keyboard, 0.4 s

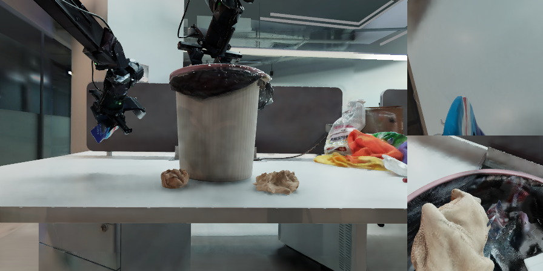R -8 -154 589, -34 61 72, 90 0 43, 42. L -289 -3 630, -44 70 56, 68 67 -29, 11. Camera 112, 0 1 100, 100 -2 0

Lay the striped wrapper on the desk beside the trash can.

R> a3 f18 w5 x42 L> a16 f42 s3 k5 e2 j8 x11
